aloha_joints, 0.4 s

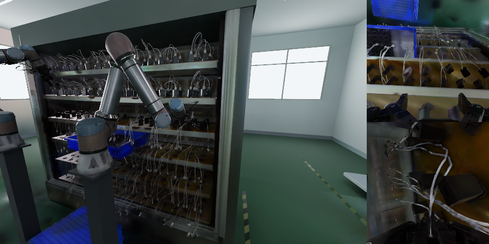R joints 29 -71 132 -181 -31 223, 550 -652 101, 88 19 -44, -46 5 -89, 4. L joints 73 -127 112 -102 -82 -15, 367 462 364, 49 -2 -87, 0 100 -2, 87. Camera -471 -1025 295, 92 33 -19, 34 -94 0
[1.267, -2.222, 1.955, -1.785, -1.439, -0.268, 1.00, 0.502, -1.237, 2.298, -3.151, -0.538, 3.884, 0.04]

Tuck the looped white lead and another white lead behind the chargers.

[1.267, -2.222, 1.955, -1.785, -1.439, -0.268, 1.00, 0.529, -1.227, 2.310, -3.140, -0.654, 3.889, 0.00]
